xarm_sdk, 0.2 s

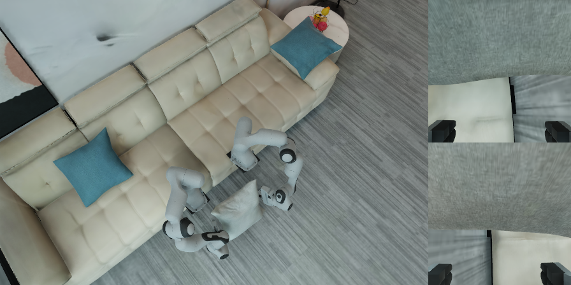R -299 -214 234, 88 24 -41, 43 -4 90, 78. L -274 224 248, 83 -39 -41, -43 4 -90, 78. Camera -700 583 2792, 34 -28 -90, -64 -77 0
right.set_servo_cartesian([-299.3, -213.6, 234.2, 114.3, -8.1, 101.6])
right.set_gripper_position(850)
left.set_servo_cartesian([-273.7, 224.1, 247.6, -114.4, -7.9, -111.6])
left.set_gripper_position(849)

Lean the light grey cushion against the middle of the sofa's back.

right.set_servo_cartesian([-305.7, -174.7, 293.8, 111.6, -10.5, 107.1])
left.set_servo_cartesian([-290.8, 177.3, 301.8, -111.3, -10.6, -115.4])
